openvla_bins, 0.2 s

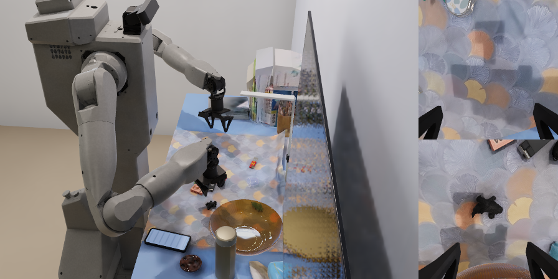R 10 194 1837, 7 74 67, 81 -44 40, 66. L 44 -54 2183, 6 93 36, -70 -22 69, 89. Camera 1304, 0 -83 -56

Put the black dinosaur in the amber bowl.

125 135 133 108 99 120 189 125 131 135 152 156 150 253
